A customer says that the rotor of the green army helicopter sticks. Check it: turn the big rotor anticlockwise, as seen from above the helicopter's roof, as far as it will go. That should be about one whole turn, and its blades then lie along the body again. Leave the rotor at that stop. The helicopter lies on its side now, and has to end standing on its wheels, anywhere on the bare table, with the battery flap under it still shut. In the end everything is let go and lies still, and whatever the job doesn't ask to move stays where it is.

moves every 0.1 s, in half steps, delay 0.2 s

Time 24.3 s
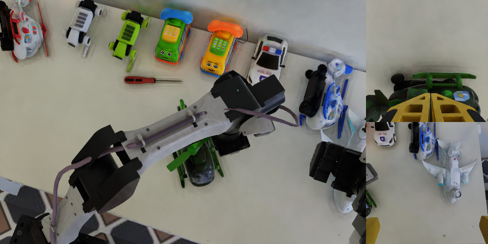C572 R570688292513588546595502469094 L519743318500600500532500405000

L454500536
L456500523
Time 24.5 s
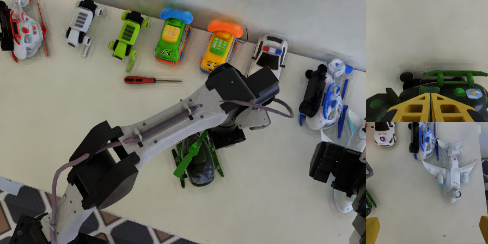C572 R570688292513588546595502469094 L517743322500600500531500405000

L455498517
L456490515
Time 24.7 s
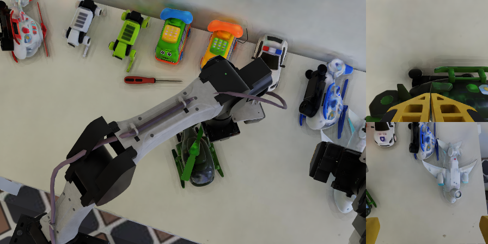C572 R570688292513588546595502469094 L514743324499600500531500405000

L464480515
L474478513503502493500
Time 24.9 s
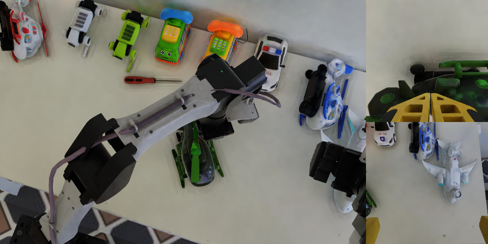C572 R570688292513588546595502469094 L511745325496600498530499405000

L476484511503502493500
L475490509503502495500
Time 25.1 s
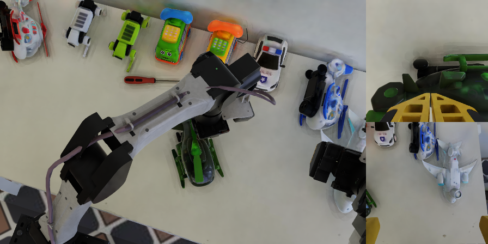C572 R570688292513588546595502469094 L509744326496600497530499405000

L473492506
L475494505
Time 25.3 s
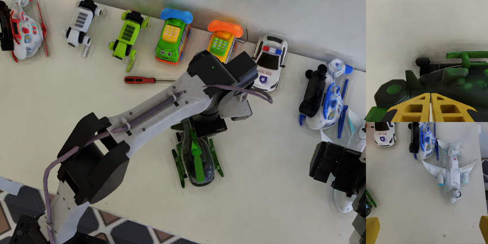C572 R570688292513588546595502469094 L508744326496600498530499405000

L477490509
L483488508
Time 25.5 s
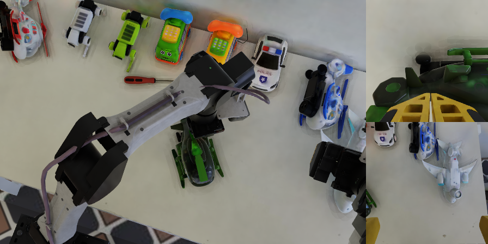C572 R570688292513588546595502469094 L506745326496600498530499405000

L486488509
L487488507
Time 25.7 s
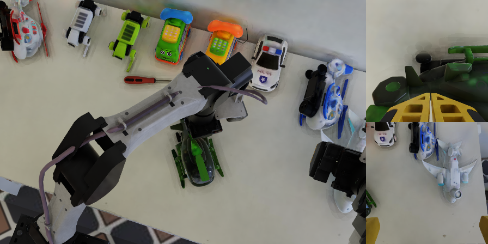C572 R570688292513588546595502469094 L506745326496600498530499404000

L487488507
L487488507
L489490506
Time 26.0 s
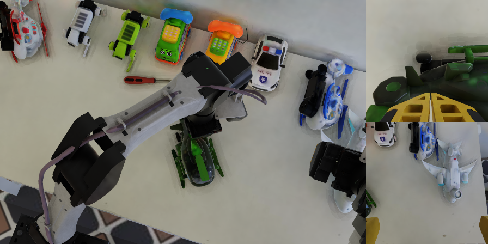C572 R570688292513588546595502469094 L505745326497600498529499404000

L495494503
hold
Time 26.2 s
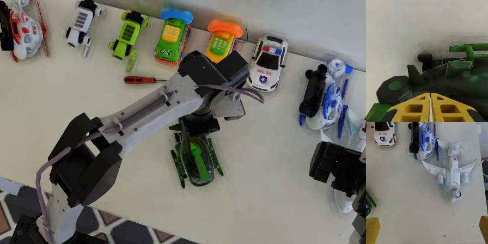C572 R570688292513588546595502469094 L504744327498600499530499404000

hold
hold
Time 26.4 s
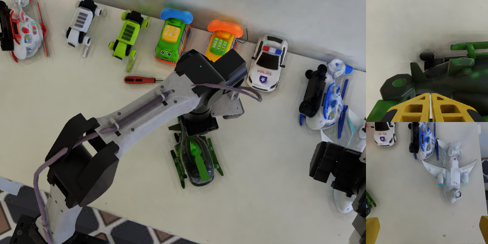C572 R570688292513588546595502469094 L504743327498600499529500404000

L507478503
L515456505
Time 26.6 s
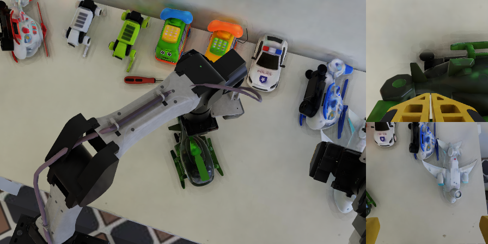C572 R570688292513588546595502469094 L504743327498600499529500404000

L525422511508500488528
L534408516518500478528
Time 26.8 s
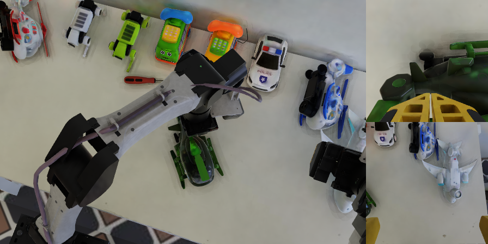C572 R570688292513588546595502469094 L504742327498600499529499404000

L526398509523500471540
L526378507529500463540
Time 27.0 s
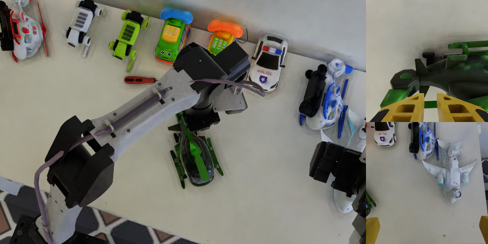C572 R570688292513588546595502469094 L505736328501600501529501404019

L521406504523500471540
L515450501511500485535
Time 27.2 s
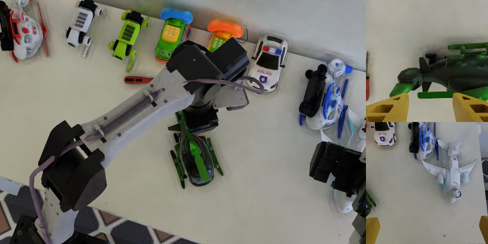C572 R570688292513588546595502469094 L506729329507599507529504404049

L512492500502500498520
L513506502498500500507
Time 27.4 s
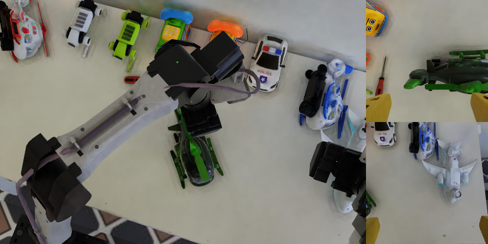C572 R570688292513588546595502469094 L507720329516598515530509405080

L513506502
L513506502
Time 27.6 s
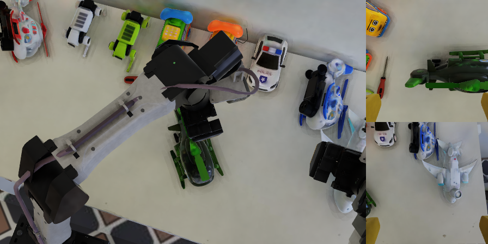C572 R570688292513588546595502469094 L507719329517597515530510405093

L513506502
L510508500
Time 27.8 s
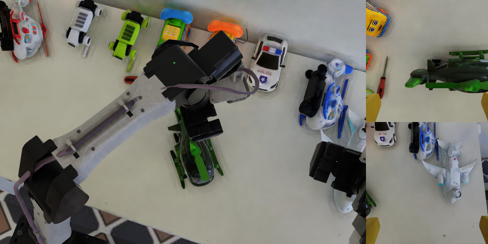C572 R570688292513588546595502469094 L507719329517597515530510405093

L507508496
L505504495
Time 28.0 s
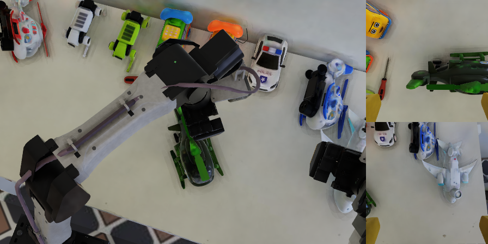C572 R570688292513588546595502469094 L508719330517597515530510405093

L503500495
hold
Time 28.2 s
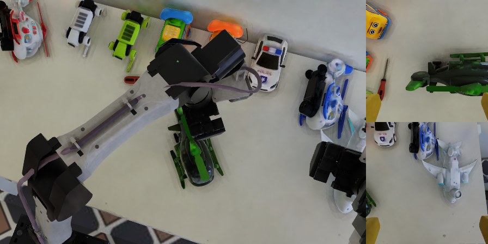C572 R570688292513588546595502469094 L508720330517597515530509405093

hold
hold
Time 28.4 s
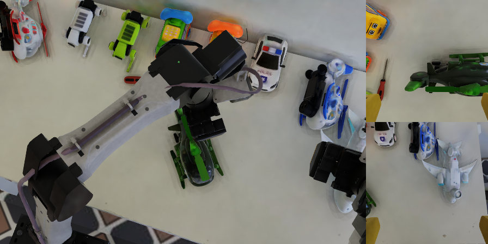C572 R570688292513588546595502469094 L508719330517597515530509405093

hold
hold
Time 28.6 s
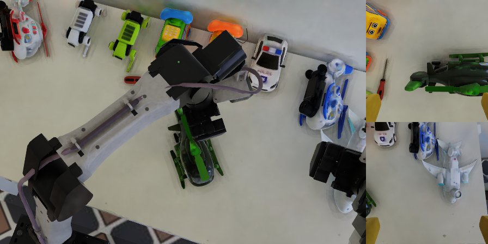C572 R570688292513588546595502469094 L508719330517597515530509405093

hold
hold
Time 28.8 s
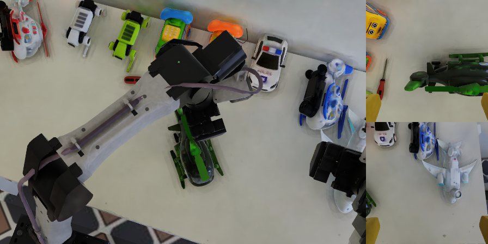C572 R570688292513588546595502469094 L508719330517597515530509405093

hold
hold
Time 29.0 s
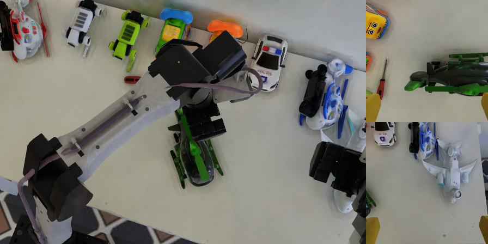C572 R570688292513588546595502469094 L508719330517597515530509405093

hold
hold
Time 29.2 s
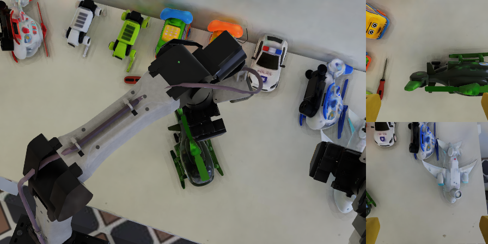C572 R570688292513588546595502469094 L508719330517597515530509405093

hold
hold
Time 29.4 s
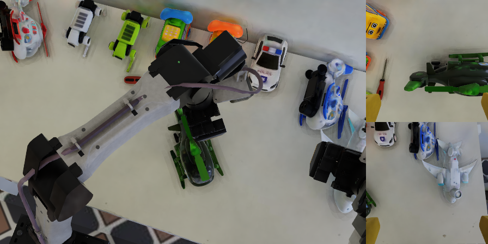C572 R570688292513588546595502469094 L508719330517597515530509405093

done
